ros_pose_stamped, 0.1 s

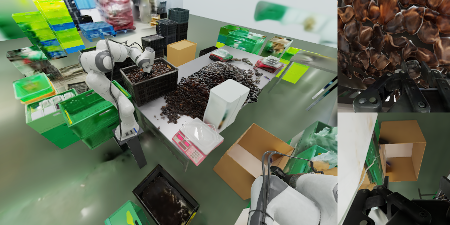R 345 -440 399, 48 2 -88, 0 100 2, 87. L 377 801 276, -1 37 -93, 100 2 -1, 30. Camera -131 -254 994, 40 54 -74, 80 -60 0
right_pose: {position: {x: 0.3448, y: -0.4398, z: 0.3991}, orientation: {x: 0.002, y: 0.969, z: 0.012, w: 0.246}}
right_gripper: {position: 0.0874}
left_pose: {position: {x: 0.3770, y: 0.8011, z: 0.2757}, orientation: {x: -0.688, y: -0.700, z: -0.131, w: 0.137}}
left_gripper: {position: 0.0303}

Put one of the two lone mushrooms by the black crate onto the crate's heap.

left_pose: {position: {x: 0.3755, y: 0.7989, z: 0.2785}, orientation: {x: -0.688, y: -0.700, z: -0.134, w: 0.137}}
left_gripper: {position: 0.0307}
